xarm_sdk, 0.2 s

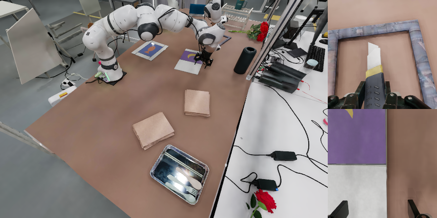R 580 -79 25, -22 3 -97, 97 15 -21, 88. L 557 478 39, 17 47 -87, 94 -35 -1, 32. Camera 819 -1102 767, -30 51 -80, 87 50 -1
right.set_servo_cartesian([579.8, -79.2, 25.4, -167.7, -3.8, 98.0])
right.set_gripper_position(844)
left.set_servo_cartesian([557.0, 477.7, 38.7, -179.4, -30.0, 69.4])
left.set_gripper_position(311)

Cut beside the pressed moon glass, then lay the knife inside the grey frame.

right.set_servo_cartesian([579.8, -79.3, 25.5, -167.7, -3.8, 98.0])
right.set_gripper_position(846)
left.set_servo_cartesian([559.0, 475.9, 21.1, -179.4, -30.0, 69.7])
left.set_gripper_position(0)
